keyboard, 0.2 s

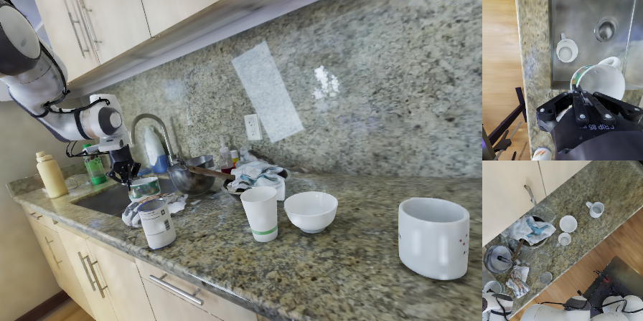R -482 240 838, -11 99 10, 57 -2 82, 4. Camera 499, -5 25 97, 98 18 0

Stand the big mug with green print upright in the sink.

> a3 f7 w5 x4
